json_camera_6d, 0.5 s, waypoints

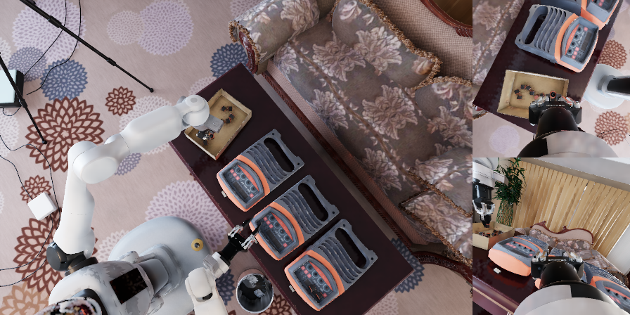R 74 240 1256, 67 -67 33, 73 51 -45, 39. L -105 -88 1382, 11 24 96, -48 86 -16, 21. Camera 1447, 0 -20 -98
{"right": {"position": [0.074, 0.240, 1.256], "rotation": [-0.132, -0.544, -0.829, 0.734, 0.509, -0.451], "gripper": 0.039}, "left": {"position": [-0.105, -0.088, 1.382], "rotation": [0.872, 0.441, -0.211, -0.476, 0.865, -0.159], "gripper": 0.021}}

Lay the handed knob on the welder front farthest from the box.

{"right": {"position": [-0.002, 0.147, 1.273], "rotation": [-0.330, -0.501, -0.800, 0.734, 0.397, -0.551], "gripper": 0.040}, "left": {"position": [-0.025, 0.041, 1.315], "rotation": [0.784, 0.408, -0.469, -0.524, 0.839, -0.146], "gripper": 0.010}}
